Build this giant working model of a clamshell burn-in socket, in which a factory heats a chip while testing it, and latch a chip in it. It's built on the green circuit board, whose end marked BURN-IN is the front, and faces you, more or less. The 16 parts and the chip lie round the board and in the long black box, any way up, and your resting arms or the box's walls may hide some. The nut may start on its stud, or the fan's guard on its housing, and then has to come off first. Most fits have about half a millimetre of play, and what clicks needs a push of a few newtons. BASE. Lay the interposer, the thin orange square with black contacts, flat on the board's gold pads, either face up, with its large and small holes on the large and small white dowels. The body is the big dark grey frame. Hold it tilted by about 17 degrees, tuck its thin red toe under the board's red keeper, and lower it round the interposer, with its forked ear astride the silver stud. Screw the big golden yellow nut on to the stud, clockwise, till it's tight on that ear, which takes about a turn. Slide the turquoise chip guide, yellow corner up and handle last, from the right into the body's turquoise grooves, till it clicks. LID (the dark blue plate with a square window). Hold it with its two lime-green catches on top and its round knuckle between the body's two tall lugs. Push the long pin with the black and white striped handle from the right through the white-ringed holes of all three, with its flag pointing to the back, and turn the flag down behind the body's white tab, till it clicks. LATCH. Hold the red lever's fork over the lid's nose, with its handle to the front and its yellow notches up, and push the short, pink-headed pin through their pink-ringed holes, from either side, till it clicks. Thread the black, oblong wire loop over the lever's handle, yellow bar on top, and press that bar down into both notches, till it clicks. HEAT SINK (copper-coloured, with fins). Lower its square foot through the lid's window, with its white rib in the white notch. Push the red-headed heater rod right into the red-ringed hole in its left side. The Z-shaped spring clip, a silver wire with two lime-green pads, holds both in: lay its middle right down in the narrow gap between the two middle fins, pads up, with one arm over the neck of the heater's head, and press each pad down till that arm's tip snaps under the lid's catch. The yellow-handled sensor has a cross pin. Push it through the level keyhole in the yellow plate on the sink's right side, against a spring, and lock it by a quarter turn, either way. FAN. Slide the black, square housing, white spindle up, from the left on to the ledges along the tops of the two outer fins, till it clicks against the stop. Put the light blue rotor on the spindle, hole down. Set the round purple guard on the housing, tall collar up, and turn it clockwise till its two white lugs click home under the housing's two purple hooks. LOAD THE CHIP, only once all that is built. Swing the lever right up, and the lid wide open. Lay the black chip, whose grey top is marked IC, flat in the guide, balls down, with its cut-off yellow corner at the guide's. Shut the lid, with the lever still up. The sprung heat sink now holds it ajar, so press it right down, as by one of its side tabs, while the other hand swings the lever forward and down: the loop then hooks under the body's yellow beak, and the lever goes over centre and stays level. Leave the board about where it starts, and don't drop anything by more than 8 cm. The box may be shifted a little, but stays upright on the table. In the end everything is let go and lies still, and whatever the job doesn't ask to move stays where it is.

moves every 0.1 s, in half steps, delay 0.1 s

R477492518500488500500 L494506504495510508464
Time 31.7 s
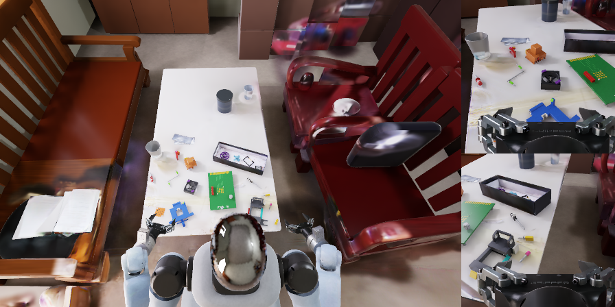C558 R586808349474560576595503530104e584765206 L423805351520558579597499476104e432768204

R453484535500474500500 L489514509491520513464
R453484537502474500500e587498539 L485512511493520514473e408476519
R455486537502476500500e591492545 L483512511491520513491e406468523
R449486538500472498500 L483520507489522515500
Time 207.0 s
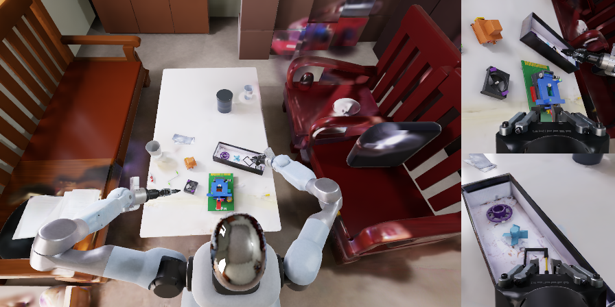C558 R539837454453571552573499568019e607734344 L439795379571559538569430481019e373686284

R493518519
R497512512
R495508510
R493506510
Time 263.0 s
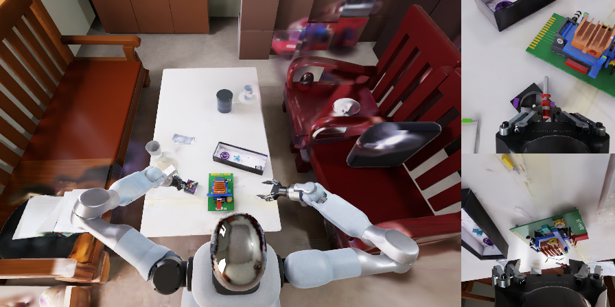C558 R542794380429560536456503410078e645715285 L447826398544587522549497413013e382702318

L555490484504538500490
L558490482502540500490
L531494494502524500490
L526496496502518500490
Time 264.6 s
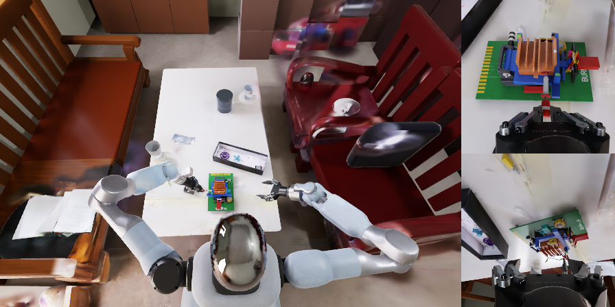C558 R542794380429560536456503410078e645715285 L467828390550587502503500400013e392702331

hold
hold
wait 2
L506502504500500496490
L510502503501496492490
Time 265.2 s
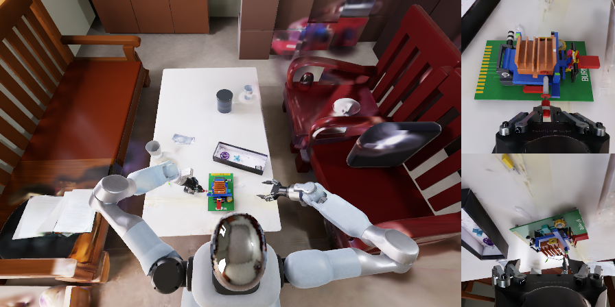C558 R542794380429560536456503410078e645715285 L468829391550586502503500400013e392703331

L508504501498496494490
L504502498
hold
hold
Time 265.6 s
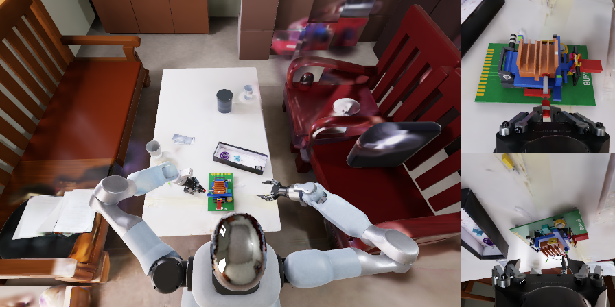C558 R542794380429560536456503410078e645715285 L469829391553585502504500400013e392704331

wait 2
L504500498
L510500499
L512500499
L514500499
L514500499
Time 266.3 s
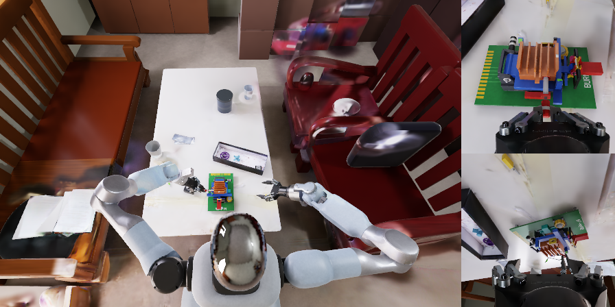C558 R542794380429560536456503410078e645715285 L471829391553585502505500400013e393704332

L514500499
L514500501
L514500501
L514500501
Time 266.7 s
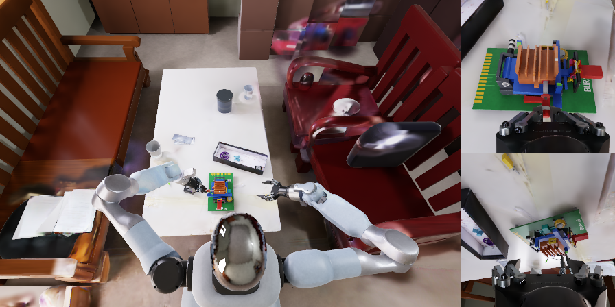C558 R542794380429560536456503410078e645715285 L473829391553585502504499400013e394704333

L514500501
L512500501
L512500501
L512500501
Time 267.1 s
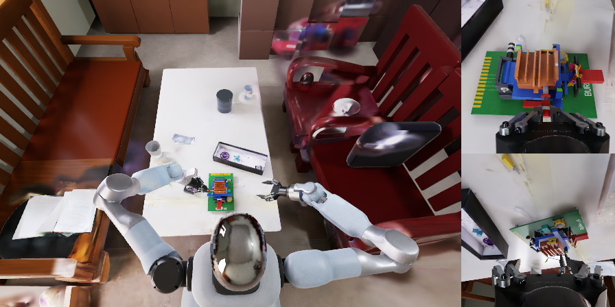C558 R542794380429560536456503410078e645715285 L475829391553585502504499400013e395704334

L514500501
L514500501
L512498501
L510498501
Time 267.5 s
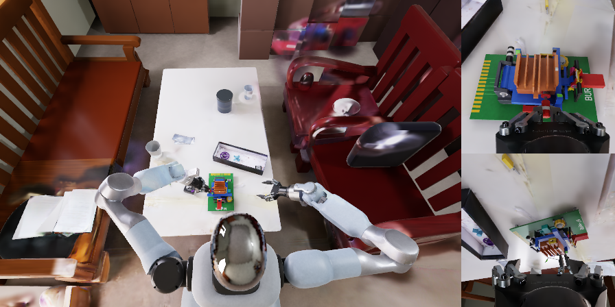C558 R542794380429560536456503410078e645715285 L478829391553585502504499400013e396704335

L510498501
L512498501
L508498501
L506498502
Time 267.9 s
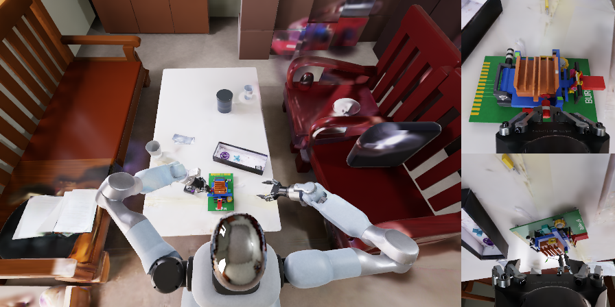C558 R542794380429560536456503410078e645715285 L479829391553585502504499400013e396704335

L506498502
L506498502
L506498500
L506498500
L506498502
L506498502
L504498500500500500514
L500500500500500500510
L500500500500500500508
hold
